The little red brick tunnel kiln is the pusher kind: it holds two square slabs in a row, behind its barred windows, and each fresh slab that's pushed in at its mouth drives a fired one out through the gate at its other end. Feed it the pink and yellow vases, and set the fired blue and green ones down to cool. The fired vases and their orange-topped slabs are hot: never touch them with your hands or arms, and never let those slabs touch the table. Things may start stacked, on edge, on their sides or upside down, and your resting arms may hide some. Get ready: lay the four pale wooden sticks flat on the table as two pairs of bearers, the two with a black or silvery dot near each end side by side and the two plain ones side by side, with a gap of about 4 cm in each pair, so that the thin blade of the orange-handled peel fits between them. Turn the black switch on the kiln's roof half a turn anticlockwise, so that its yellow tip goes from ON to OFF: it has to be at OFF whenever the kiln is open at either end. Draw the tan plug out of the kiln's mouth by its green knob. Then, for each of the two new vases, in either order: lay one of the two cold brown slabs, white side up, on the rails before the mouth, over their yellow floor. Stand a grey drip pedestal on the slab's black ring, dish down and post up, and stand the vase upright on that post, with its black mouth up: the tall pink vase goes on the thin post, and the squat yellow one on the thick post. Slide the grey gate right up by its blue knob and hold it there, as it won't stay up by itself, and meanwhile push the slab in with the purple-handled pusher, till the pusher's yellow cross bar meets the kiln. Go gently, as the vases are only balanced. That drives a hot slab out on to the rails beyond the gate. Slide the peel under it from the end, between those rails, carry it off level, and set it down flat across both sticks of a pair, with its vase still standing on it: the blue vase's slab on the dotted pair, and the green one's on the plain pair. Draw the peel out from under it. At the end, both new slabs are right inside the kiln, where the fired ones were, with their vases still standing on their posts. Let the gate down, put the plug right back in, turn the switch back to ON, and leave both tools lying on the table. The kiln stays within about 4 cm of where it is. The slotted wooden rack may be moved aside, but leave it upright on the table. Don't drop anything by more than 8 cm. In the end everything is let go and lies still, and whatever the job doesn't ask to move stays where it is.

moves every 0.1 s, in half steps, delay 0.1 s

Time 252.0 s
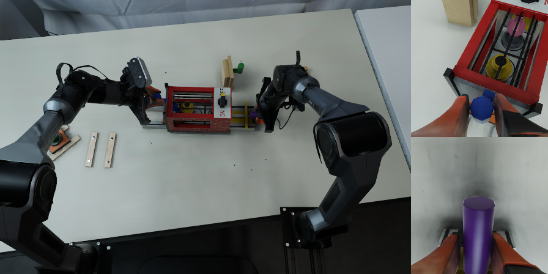C570 R547708341489599501498501400022 L475683343566571526536501407019

L499460496
L499452496
L499448496
L499434496
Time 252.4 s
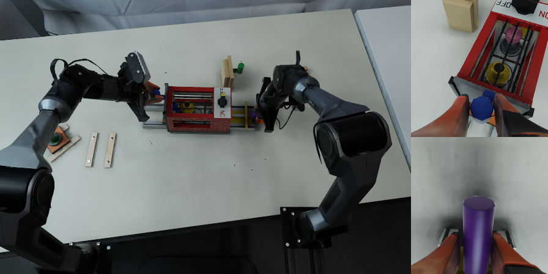C570 R547708341489599501498501400022 L475677343566571526536501407019

L499426496
L499446496
L499470496
L499488496
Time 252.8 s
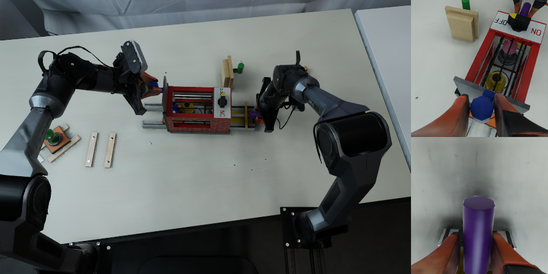C570 R547708341489599501498501400022 L475668343566571526536501407019

L501494496
L501494496
L501494496
L500496498
hold
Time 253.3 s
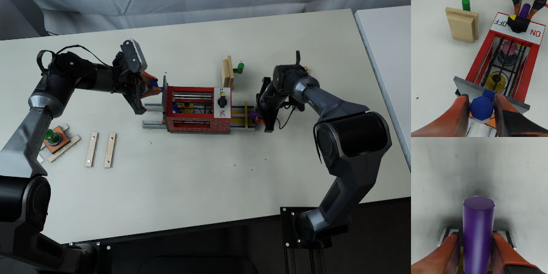C570 R547708341489599501498501400022 L475667343566571526536501407019

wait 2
R496500499
R494500499498500502490
R490500501
R488500500
R484502496
R482502496
